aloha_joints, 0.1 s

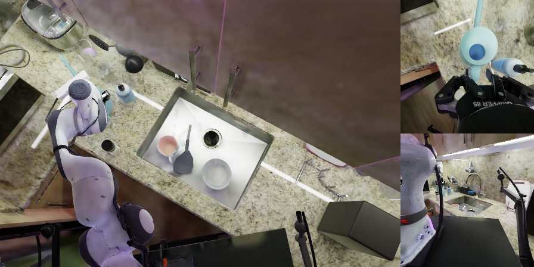R joints 24 66 -20 -51 28 126 151, 815 222 155, 19 14 -97, 52 -86 -2, 52. Camera 344 -139 1372, 23 -3 -97, -17 -99 0
[0.423, 1.154, -0.355, -0.889, 0.493, 2.197, 2.632, 0.60]

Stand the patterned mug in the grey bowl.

[0.422, 0.953, -0.372, -1.170, 0.494, 2.198, 2.415, 0.49]
